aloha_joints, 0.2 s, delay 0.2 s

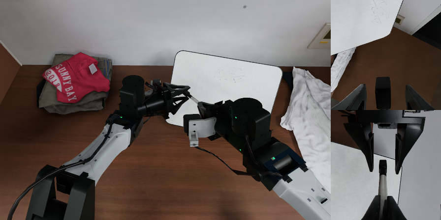R joints 29 72 60 -14 -1 -80, 355 -44 294, 78 46 -43, 46 6 89, 9. L joints -17 98 63 20 47 -104, 420 -2 258, 43 -89 -17, 45 5 89, 39. Camera 50 54 811, 49 1 -87, 1 -100 0
[-0.299, 1.717, 1.094, 0.354, 0.819, -1.816, 0.41, 0.505, 1.258, 1.056, -0.247, -0.018, -1.400, 0.09]

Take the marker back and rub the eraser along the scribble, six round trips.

[-0.274, 1.684, 1.067, 0.335, 0.841, -1.804, 0.42, 0.505, 1.258, 1.056, -0.247, -0.014, -1.398, 0.03]
